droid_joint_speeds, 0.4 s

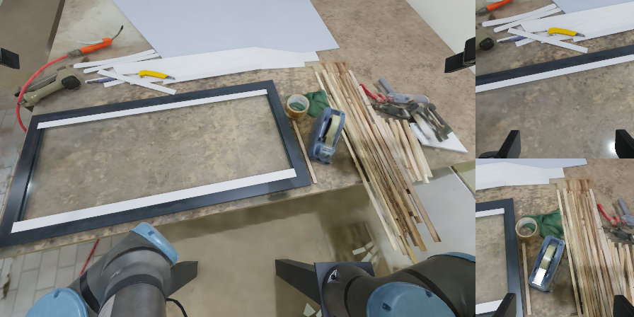R joints -73 -53 -111 -78 83 15, 368 -367 438, 49 1 -87, 0 -100 -1, 88. L joints -45 -54 -109 -84 72 42, 381 373 439, 49 1 -87, -1 -100 -2, 87. Camera 121 -1 650, 41 -1 -91, -1 -100 1

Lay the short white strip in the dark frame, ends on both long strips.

[0.04, -0.14, 0.02, 0.05, -0.02, 0.19, 0.46, -0.35, -0.18, -0.04, 0.25, 0.14, -0.09, 0.48]
